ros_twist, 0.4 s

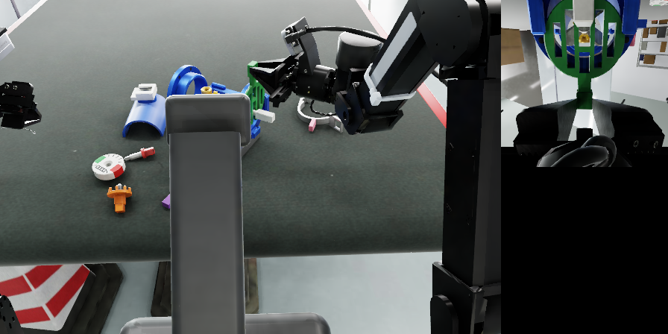R 462 -46 190, 51 86 -1, -86 51 0, 20. L 313 310 202, 62 -17 -76, 26 97 0, 60. Camera -163 -18 507, 75 -2 -66, -3 -100 -1

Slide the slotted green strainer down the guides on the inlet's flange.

right_twist: {linear: {x: -0.001, y: 0.000, z: -0.027}, angular: {x: 0.00, y: 0.00, z: 0.00}}
right_gripper: {position: 0.000}
left_twist: {linear: {x: 0.000, y: 0.000, z: 0.000}, angular: {x: 0.00, y: 0.00, z: 0.00}}
left_gripper: {position: 0.060}
